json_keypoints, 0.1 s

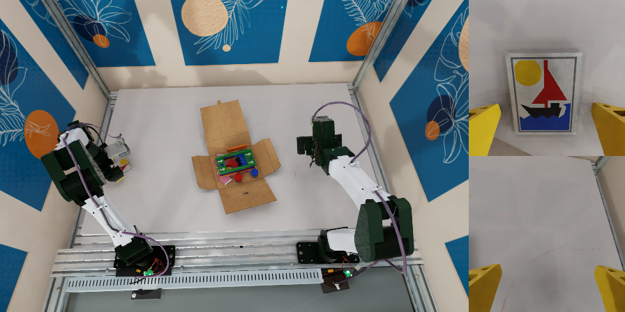R 358 -302 139, 69 -19 -70, -7 -98 19, 93. L 336 469 27, 9 -15 -98, -82 -57 1, 92. Camera -170 -9 956, 50 1 -86, -2 -100 -2
{"right": {"points": [274.3, -279.5, 222.6, 361.6, -246.9, 128.2, 353.5, -357.1, 149.9]}, "left": {"points": [324.8, 487.2, 145.1, 289.8, 436.7, 27.7, 381.6, 501.0, 26.2]}}

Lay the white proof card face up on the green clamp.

{"right": {"points": [274.2, -279.6, 222.5, 361.4, -246.5, 128.1, 353.5, -357.2, 149.7]}, "left": {"points": [329.5, 483.0, 136.0, 293.6, 432.7, 18.6, 386.7, 496.7, 17.2]}}
